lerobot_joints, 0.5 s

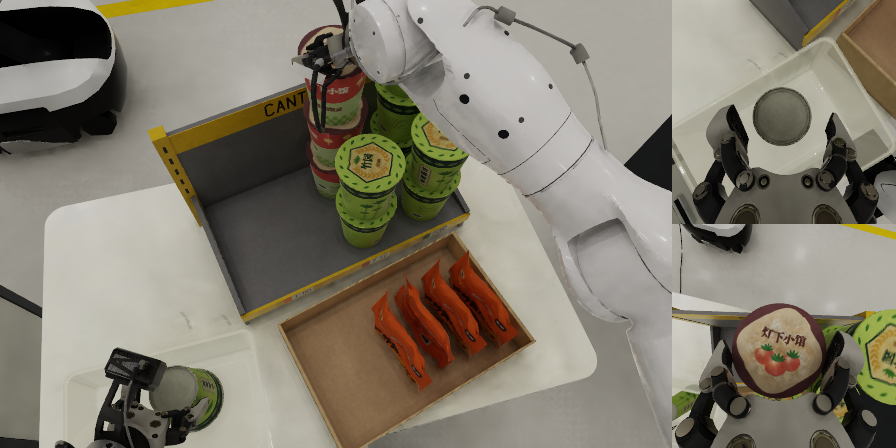R joints 3 -82 24 -45 -26 22 67, 707 -82 403, 69 15 -70, 20 -98 -1, 114. L joints 123 -34 -104 -129 38 -7 -46, 367 272 129, 60 -38 -70, -53 -85 0, 103. Camera 196 63 897, 44 -13 -89, -28 -96 0
{"right_j1.pos": 3.4, "right_j2.pos": -82.3, "right_j3.pos": 24.2, "right_j4.pos": -44.9, "right_j5.pos": -25.7, "right_j6.pos": 22.0, "right_j7.pos": 66.8, "right_grip.pos": 90, "left_j1.pos": 123.1, "left_j2.pos": -34.5, "left_j3.pos": -103.6, "left_j4.pos": -129.2, "left_j5.pos": 37.9, "left_j6.pos": -7.3, "left_j7.pos": -46.0, "left_grip.pos": 82}

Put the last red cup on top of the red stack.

{"right_j1.pos": 3.3, "right_j2.pos": -82.3, "right_j3.pos": 24.2, "right_j4.pos": -44.8, "right_j5.pos": -25.9, "right_j6.pos": 21.9, "right_j7.pos": 66.8, "right_grip.pos": 59, "left_j1.pos": 118.0, "left_j2.pos": -34.1, "left_j3.pos": -96.9, "left_j4.pos": -126.1, "left_j5.pos": 39.9, "left_j6.pos": -6.3, "left_j7.pos": -44.4, "left_grip.pos": 82}
